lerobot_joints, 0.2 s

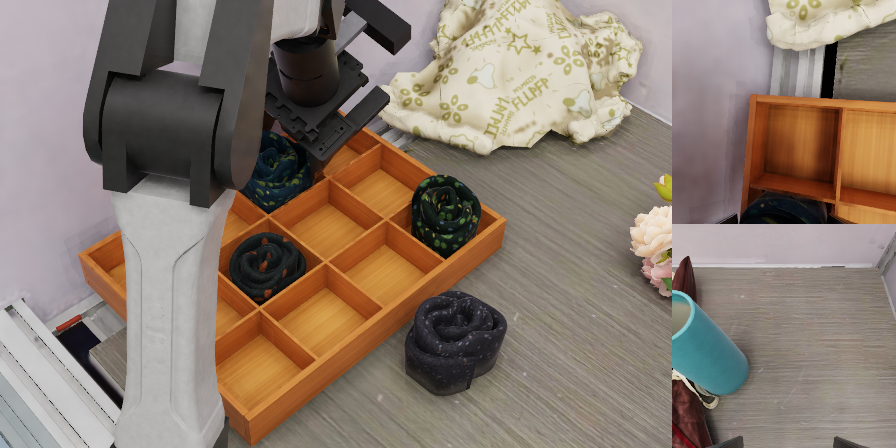R joints 1 72 71 -43 1 1, 329 -302 216, 72 0 -70, 0 -100 0, 74. L joints 33 111 85 -39 -2 31, 345 564 67, 34 26 -90, 9 -97 -24, 74. Camera -121 2 701, 48 51 -72, 73 -68 1
{"right_j1.pos": 0.5, "right_j2.pos": 71.9, "right_j3.pos": 70.7, "right_j4.pos": -42.9, "right_j5.pos": 0.5, "right_j6.pos": 0.6, "right_grip.pos": 100, "left_j1.pos": 33.2, "left_j2.pos": 111.2, "left_j3.pos": 85.0, "left_j4.pos": -38.7, "left_j5.pos": -1.6, "left_j6.pos": 30.7, "left_grip.pos": 100}

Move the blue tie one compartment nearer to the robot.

{"right_j1.pos": 0.5, "right_j2.pos": 71.9, "right_j3.pos": 70.7, "right_j4.pos": -42.9, "right_j5.pos": 0.5, "right_j6.pos": 0.6, "right_grip.pos": 100, "left_j1.pos": 33.1, "left_j2.pos": 111.1, "left_j3.pos": 85.1, "left_j4.pos": -38.6, "left_j5.pos": -1.6, "left_j6.pos": 30.6, "left_grip.pos": 100}
